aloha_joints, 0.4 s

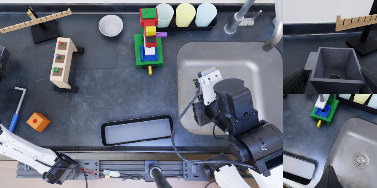R joints 23 51 67 -68 1 0, 216 -160 255, 56 23 -80, 38 -92 0, 0. L joints 54 127 64 40 64 20, 405 550 72, 96 -19 -20, -19 -98 2, 65. Camera 60 0 885, 24 0 -97, 1 -100 0
[0.944, 2.216, 1.120, 0.700, 1.109, 0.354, 0.68, 0.406, 0.887, 1.170, -1.179, 0.010, 0.001, 0.00]

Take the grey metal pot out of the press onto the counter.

[0.945, 2.325, 1.179, 0.782, 1.173, 0.370, 0.25, 0.406, 0.887, 1.170, -1.179, 0.010, 0.001, 0.00]
